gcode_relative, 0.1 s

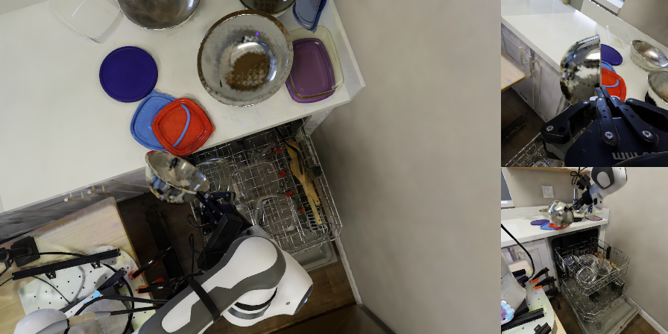R 466 210 184, -36 80 -48, 78 54 32, 3. Camera 570 145 979, 5 10 -99, 91 -41 0

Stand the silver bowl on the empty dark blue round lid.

G91 G1 X-2.7 Y12.4 Z3.8 A2.0 B-2.5 C0.8 S0.4
